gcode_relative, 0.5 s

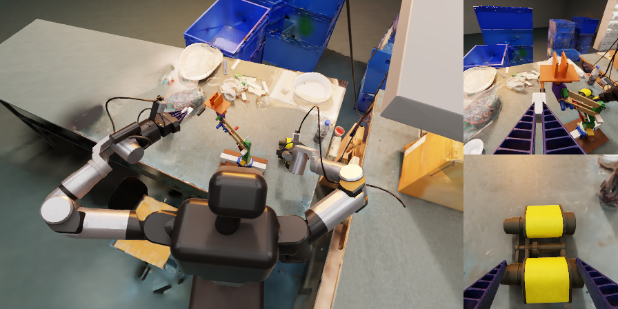R 520 -300 56, 65 -6 -76, -8 -100 0, 99. L 452 210 423, 80 -56 -22, -56 -83 6, 10. Camera -172 -22 1221, 49 3 -87, 8 -100 1

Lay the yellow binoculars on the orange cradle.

T1 G91 G1 X14.6 Y-1.5 Z-22.2 A-0.1 B1.2 C0.0 S100.2
T2 G91 G1 X0.0 Y0.0 Z0.0 A0.0 B0.0 C0.0 S0.0
